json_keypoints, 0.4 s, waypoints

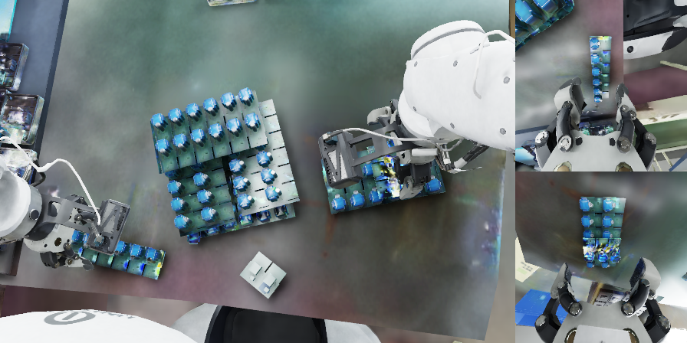R 365 -258 107, -4 20 -98, 97 25 1, 113. L 228 196 101, -13 -21 -97, -98 18 9, 55. Camera 146 -200 843, 25 18 -95, 5 -98 -17
{"right": {"points": [369.7, -281.5, 225.0, 300.5, -274.8, 106.9, 428.7, -241.3, 108.0]}, "left": {"points": [243.7, 221.3, 217.6, 191.5, 202.3, 104.8, 265.0, 188.7, 98.1]}}

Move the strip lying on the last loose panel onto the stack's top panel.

{"right": {"points": [370.2, -286.2, 181.3, 300.4, -278.2, 63.6, 429.4, -247.3, 63.9]}, "left": {"points": [243.9, 221.3, 217.7, 192.1, 202.3, 104.8, 264.8, 188.8, 98.1]}}
